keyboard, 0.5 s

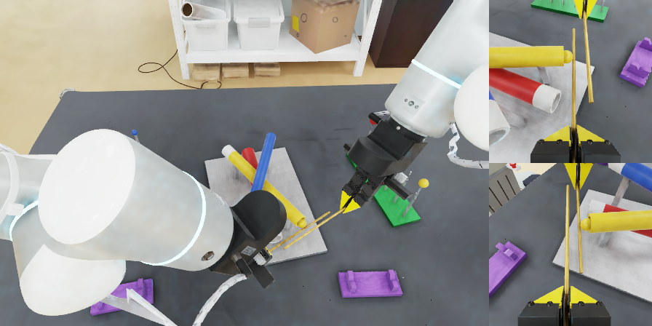R 182 519 349, -41 87 -27, -56 -1 83, 3. L 24 529 259, 40 87 28, 56 0 -83, 4. Camera 592, -1 75 66, 100 1 0

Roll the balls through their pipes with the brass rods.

R> a1 f6 w2 x3 L> x4
